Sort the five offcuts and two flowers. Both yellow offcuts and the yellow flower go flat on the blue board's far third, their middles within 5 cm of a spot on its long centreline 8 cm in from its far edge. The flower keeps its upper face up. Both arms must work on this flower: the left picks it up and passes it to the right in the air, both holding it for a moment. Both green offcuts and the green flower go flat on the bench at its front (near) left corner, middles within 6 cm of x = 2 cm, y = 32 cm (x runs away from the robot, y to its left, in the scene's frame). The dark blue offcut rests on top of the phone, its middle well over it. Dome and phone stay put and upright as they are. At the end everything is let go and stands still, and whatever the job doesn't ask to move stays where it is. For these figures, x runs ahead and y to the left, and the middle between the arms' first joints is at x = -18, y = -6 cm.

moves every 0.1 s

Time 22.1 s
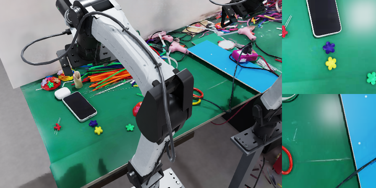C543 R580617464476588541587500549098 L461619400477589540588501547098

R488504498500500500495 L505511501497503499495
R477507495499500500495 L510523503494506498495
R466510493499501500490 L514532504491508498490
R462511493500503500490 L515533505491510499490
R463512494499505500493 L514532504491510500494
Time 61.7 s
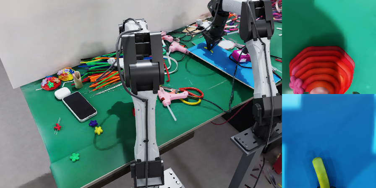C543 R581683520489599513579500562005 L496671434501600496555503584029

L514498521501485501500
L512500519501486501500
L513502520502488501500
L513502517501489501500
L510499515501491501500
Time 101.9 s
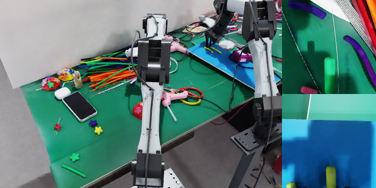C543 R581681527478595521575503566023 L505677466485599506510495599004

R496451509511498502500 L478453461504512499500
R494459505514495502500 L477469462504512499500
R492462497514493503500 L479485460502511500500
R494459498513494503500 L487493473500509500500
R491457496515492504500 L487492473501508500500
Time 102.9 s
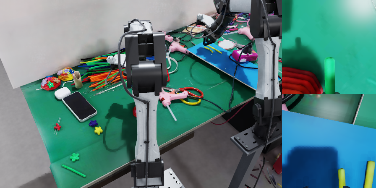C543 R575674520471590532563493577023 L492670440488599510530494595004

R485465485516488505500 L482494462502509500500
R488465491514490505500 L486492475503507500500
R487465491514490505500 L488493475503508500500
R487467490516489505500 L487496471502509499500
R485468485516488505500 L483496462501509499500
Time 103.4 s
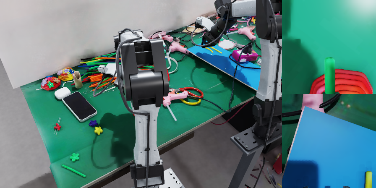C543 R570672512464585538552485584023 L485670425490599510538495592004

R487467491514490505500 L487493476503508500500
R487467491514490505500 L488494477504509500500
R487468489516489506500 L487498472503509500500
R484468484516487506500 L484498462502510500500
R488468490513490505500 L489496475503508500500
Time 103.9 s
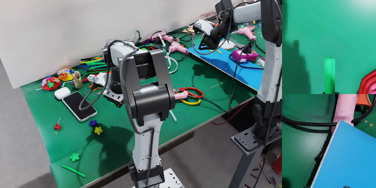C543 R566670506457580542542477588023 L480670413491599511544494590004

R487468490514490505505 L489496476503509500500
R486469489516489505505 L488499472502510500500
R484469483516488506500 L484500464502510500500
R487470489513490505500 L490497476502509501500
R488470489513490505500 L490498476502510500500
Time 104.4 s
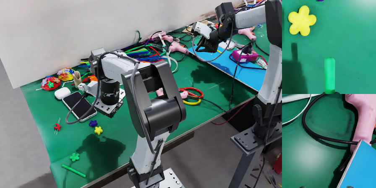C543 R561667500448574544531468590027 L473670400492599513552493585004

R487470488515489506500 L489500470501511500500
R484470483516487506500 L486501461501511500500
R487471488514490505500 L492499474501510500500
R487471488514490505500 L493499475502511500500
R487472487515489505500 L491501470501512499500
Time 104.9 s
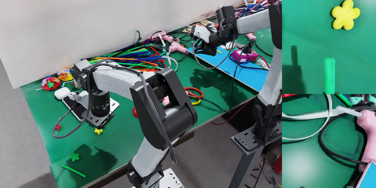C543 R556665493441567545520459589027 L467670387493599514558493581004

R485471482516487506500 L488501462501512500500
R488472488513490505500 L493500476502512500500
R487472487513490505500 L493502476502513500500
R486472486515489506500 L491504472502512500500
R484472481516487506500 L489506465502512500500
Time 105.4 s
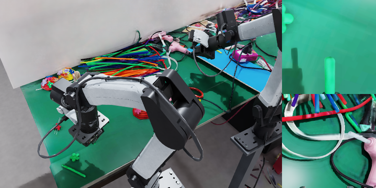C543 R551663487433560544510449585027 L460672374495599514563493577004

R482471476517484506500 L491515470502513500500
R480471474518483507500 L493522478502514500500
R484472481516486506500 L496520489502512500500
R486474482515487506500 L500520497502509500500
R487474484514488506500 L501520502503505500500
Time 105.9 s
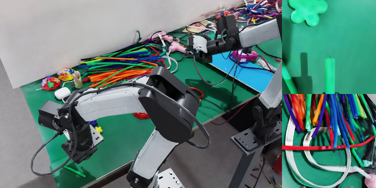C543 R545661478424551539498437578027 L457679366495599515571493570004

R487475483514489505500 L502521503502503499500
R489475485513490505500 L503519503
R493476491510493505500 L503511502
R494477493509494505505 L503509503
R494477494509495505505 L501509504
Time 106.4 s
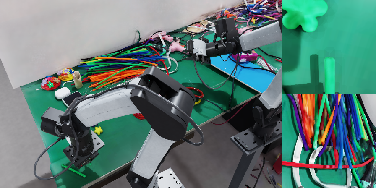C543 R542659473419548535491432573030 L457685366496599515572493569004

R494477492510494505500 L502511504
R494477492510494505500 L503511504
R494477492510494505500 L502510504
R494478493509495505500 L502510504
R496479495508496505500 L503507504
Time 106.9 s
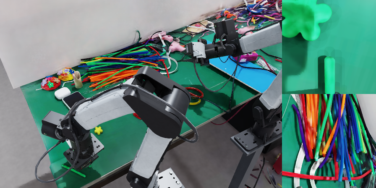C543 R540658470417545533488428568031 L457688366496599515572493569004

R498479498507497504500 L504504503
R499479499506498504500 L503502504
R499479500506499504500 L502502504
R499479500506499504500 L502502504
R499479500506499504500 L502502504
R499480500505499504500 L502501503
R499480500505499504500 L502501503
R499480501505499504500 L502501503
R499480501505499504500 L502501503
R499480501505499504500 L502501503
R499480501505499504500 L502501503
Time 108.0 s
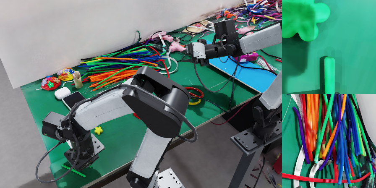C543 R539658470416544532487427567031 L457689366496599515572492568004

R499480501505499504500 L502501503
R499482501505499504500 L502501502
R500487502504500503500 L502501501
R500492502
R501495502
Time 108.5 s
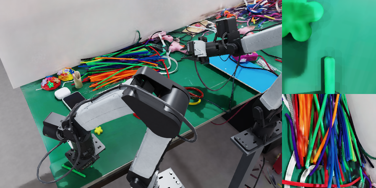C543 R539654469415540533489424564031 L458689367497599516572491568004

R501496502
R501496502
R501496502
R501496502
R501496502
R501496502
R501497502
R501498502
L499499501501500500520
R501499502 L499499500500500500520
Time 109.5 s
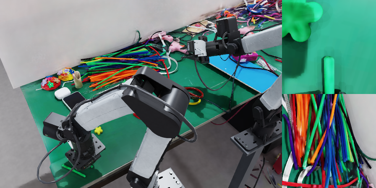C543 R539653469414540533489424564031 L458689367497599516572491568012

L499499500500500500512
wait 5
L492492503501500504500
L485485505503500507500
L486472506503501507500
L487461508502502506500
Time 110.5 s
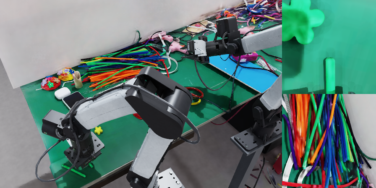C543 R539653469414540533489424564031 L457686367495598517573492568023

L493459513502510506506
L499464518502517507506
L503471522502523506508
L503474524502526506506
L501477530502528506508
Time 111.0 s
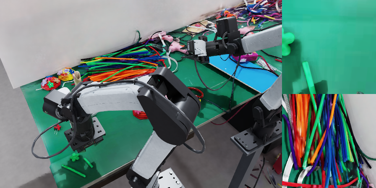C543 R539653469414540533489424564031 L458675374495598520586494550035

L501480534502528505506
L501486536502528504508
L501491535501527503506
L500493524501519503500
L498497522501515503500
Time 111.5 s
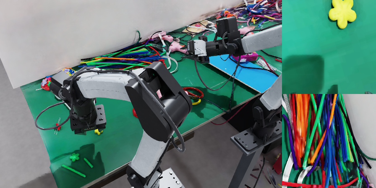C543 R539653469414540533489424564031 L460672386499598522598497521045

L497499521501512503500
L496501522502511503500
L495499517502508503500
L495499514502505502500
L495500513501504502500
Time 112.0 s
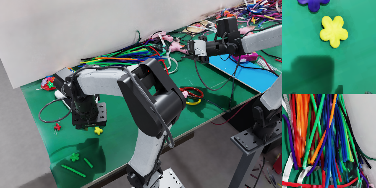C543 R539653469414540533489424564031 L461674391500598522599497511045

L495501513501503502500
L495501512
L495502511
L496503511
L496502508
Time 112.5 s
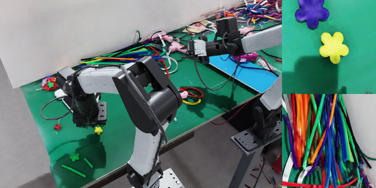C543 R539653469414540533489424564031 L460676395500597523600498508045

L497501505
L496500503
L496499503
L496499503
L496499503
L496499503
L496499503
L496499503
L496498503
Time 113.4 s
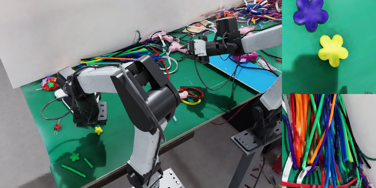C543 R539653470414540533489424564031 L460677395500597523600498509045

L496497502
L497497502
L497498502
L497498502
L497498501
L498498501
L498498501
L498498501
L498498501
L498498501
L498498501
L498498501
L499498501
hold
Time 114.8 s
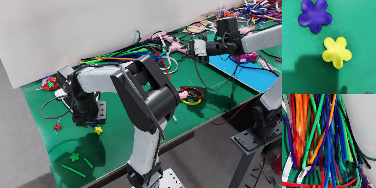C543 R539653470414540533489424564031 L459676396499597523600499509045

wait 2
L502512506
L504521510500501500500
L508524505
L512530497496500495500
L510529496496500496500
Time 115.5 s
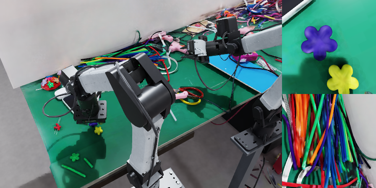C543 R539653470414539533489424564031 L458680401496596526600502507045

L511529496496500496500
L511525494496500496500
L511522491496500496500
L511520489495500496500
L512520488495500495500
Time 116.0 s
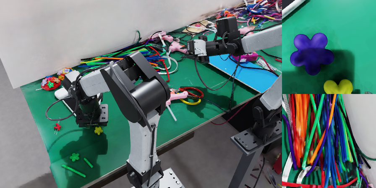C543 R539653470414539533489424564031 L459686402497597525600501507045

L512520488495500495500
L512520488495499495500
L512519488495499496500
L511516489496500496500
L510513489496500497500
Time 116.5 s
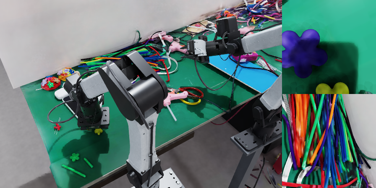C543 R539653470414539533489424564031 L460689402499597523600500507045

L509512490496500497500
L509511490496500497500
L508511490497500497500
L508511490497500497500
L508511490497500497500
L509511489497500496500
L509511489497500496500
L509511489497500496500
L509511490497500497500
L509511490497500496500
L507508492497500497500
L505506494498500498500
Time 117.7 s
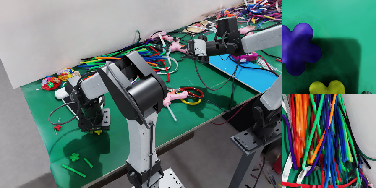C543 R539653470414539533489424564031 L461690401499598522600499507045

L505506494
L505506494498500498495
L505506494498500498495
L505506493498500498490
L505506494498500498490
L505506494498500498490
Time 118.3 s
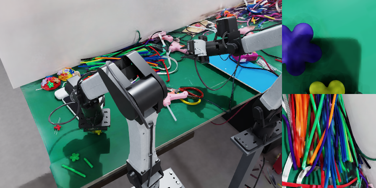C543 R539653470414539533489424564031 L461690401499598522600499507031

L505506494498500498490
L505506494498500498490
L505506493498500498490
L505506494498500498495
L505506494498500498495
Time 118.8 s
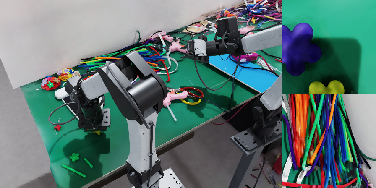C543 R539653470414539533489424564031 L461690401499598522600499507027

L505506494498500498495
L505506494498500498505
L505506494
L505506494
L505506494
L505506494
L505506494
L505506494
R495500492503496501500 L500497501501500500500
R490500485506492501500 L494488507504500503500
R486504476509488501500 L493476509505500503500
R482508467510485501500 L492463511505500504500
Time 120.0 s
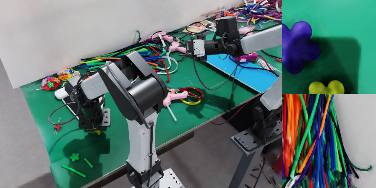C543 R536650468411534532488418556031 L462689400500598521600498507027

R482513463510483500500 L493454514507507504500
R483513462510483500500 L492451518509513504500
R483513462511483500500 L497455517509520502500
R484515462510483499500 L500458517509525502500
R484516463510483499500 L502462518509527501500
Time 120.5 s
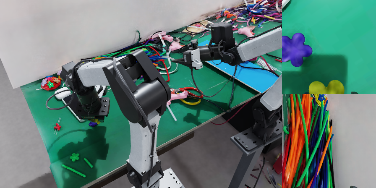C543 R527649457405526518482409537031 L463677403506597523599496489027

R485516464510483499500 L502465518510528501500
R485517463510483499500 L506470519509529500500
R485517463511483499500 L509474519508529499500
R485517463511484499500 L513477522508529499500
R486517463511484499500 L516478524509529499500
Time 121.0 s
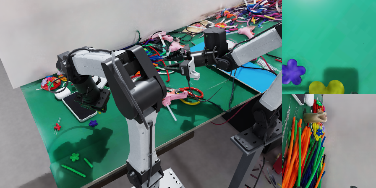C543 R519650446402521503480404517031 L466669407518595524591494458027

R486517465511484499500 L521480526509530499500
R486517466512484499500 L523481527508529499500
R484516469511485499500 L523482527508529498500
R482513473510487500500 L523483526508528498500
R479510480507491500500 L522484526508528498500
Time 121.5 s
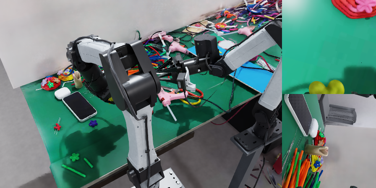C543 R513654436403522489478402501031 L474666414528594520572493431027

R476505485504495500500 L523485525508528498500
R475504490503498500500 L522485525508528497500
R475505494 L522485524508528497500
R483506498 L515487519508520498500
R486506499 L514488517508518498500
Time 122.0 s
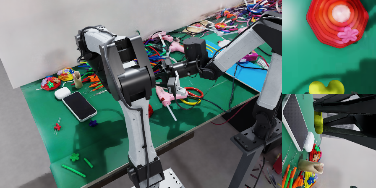C543 R503655431404521484479402495031 L483663421538592512545493411027

R488504499 L514487515507517498500
R488504498 L515488517506517497500
R491504499 L512489514506514498500
R494504499 L509490513506511498500
R496503499 L509489511505510498500
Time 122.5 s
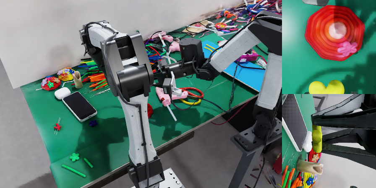C543 R500655431403521485479402495031 L487662425541591508530495405027

R498503498 L510489512505510498500
R498503498 L510490512505510498500
R498503498 L510490512505510497500
R498503498 L508490510504509497500
R498503498 L506491509504506498500
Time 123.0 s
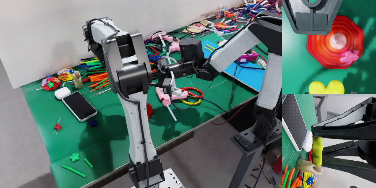C543 R500655431403522485479402495032 L489661427543590504520495402027

R498503498 L504492508504504499500
R499503499 L504491507504503499500
L503491506504502499500
L503492506504502498500
L503492506504502498500
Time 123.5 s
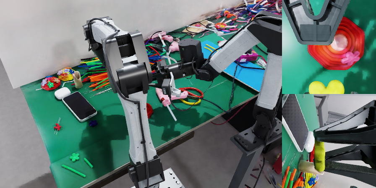C543 R499656431404522486478402496032 L489661427543590504518496402027

L503492506503502498500
L503492505503502499500
L503492506503502499500
L503492505503501499500
L502492505503501499500
L502492505503501499500
L502492505504502499500
L502492505504502499500
L503492505503502499500
L503492505503501499500
L502492505503501499500
L502492505503501499500
L502492505503501499500
L502492505503501499500
L502492505503501499500
L503493505503501499500
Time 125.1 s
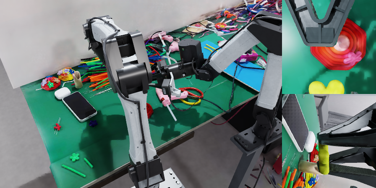C543 R499656431404522486478402496032 L489660428543590505518497402027

L503496503
L502497502
L501498501
L501498501
R494502498 L501498501
R488503496 L501498501
